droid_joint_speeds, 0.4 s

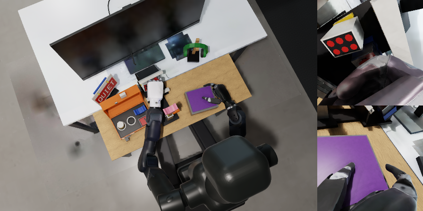R joints 2 1 -21 -23 -40 1 30, 387 -209 67, 54 64 -54, 84 -47 29, 54, tips 17 83 173, 17 151 187, 0 92 117, -19 97 120, -36 104 117. L joints -31 10 -27 7 89 3 -7, 542 1 95, 63 -28 -73, 59 -44 68, 38, tips -5 90 165, -3 147 176, 10 97 113, 24 100 112, 41 104 109. Camera 177 167 1456, 18 -8 -98, -44 -90 0

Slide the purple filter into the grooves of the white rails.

[0.02, -0.17, -0.05, 0.04, 0.18, 0.01, 0.00, 0.39, 0.000, 0.000, 0.000, 0.000, 0.000, 0.000, 0.000, 0.000, 0.000, 0.000, 0.000, 0.000, 0.000, 0.000, 0.000, 0.08, 0.06, 0.01, -0.48, 0.00, -0.02, -0.38, 0.53, 0.000, 0.000, 0.000, 0.000, 0.000, 0.000, 0.000, 0.000, 0.000, 0.000, 0.000, 0.000, 0.000, 0.000, 0.000]
